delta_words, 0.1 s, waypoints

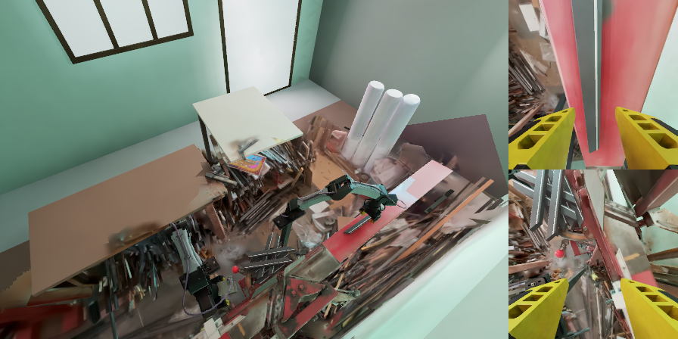R -132 1176 266, 48 87 12, 23 1 -97, 70. L 699 1304 718, 3 100 -9, 54 -9 -84, 52. Camera 1349, 0 76 65, 100 0 0

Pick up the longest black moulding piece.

R right 0 tipaway 0 open 1 L down 10 tipaway 0 open 1
